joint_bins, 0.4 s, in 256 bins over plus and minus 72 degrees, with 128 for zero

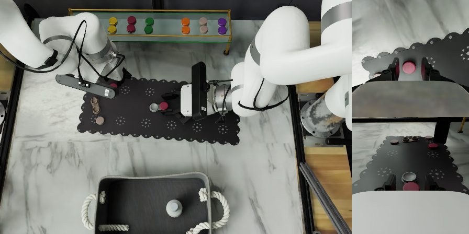R joints -7 24 -29 172 65 181, 42 -39 25, 1 94 -34, 100 -1 0, 45. L joints 17 6 -38 0 29 128, 126 129 41, 0 0 -100, -35 -94 0, 39. Camera -340 -81 978, 34 1 -94, 1 -100 -1

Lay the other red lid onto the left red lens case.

128 128 128 128 128 128 133 124 129 133 129 121 123 114
